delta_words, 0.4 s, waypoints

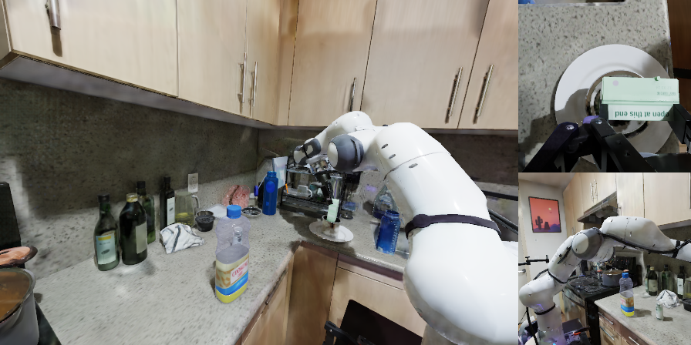R 402 286 896, 38 89 -26, -53 -3 -85, 58. Camera 468, 1 17 99, 100 -7 0

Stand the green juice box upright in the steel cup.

R down 58 away 4 tipaway 1 cw 1 tipright 1 open 1
